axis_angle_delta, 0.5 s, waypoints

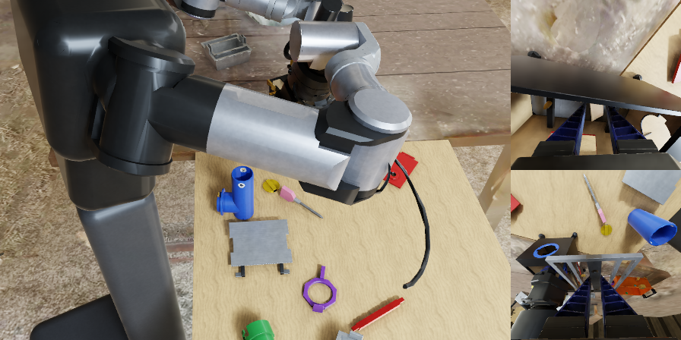R 332 -24 189, 1 35 -94, -100 2 0, 18. L 473 67 57, 7 -6 -100, 23 -97 7, 39. Camera -108 -718 895, 32 61 -73, 89 -46 0

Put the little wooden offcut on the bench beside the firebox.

right position: 0.0 0.0 0.0; gripper: 0.0
left position: 0.0 -0.1 -0.3; rotation: 0.00 0.94 0.35 0.1; gripper: 3.8
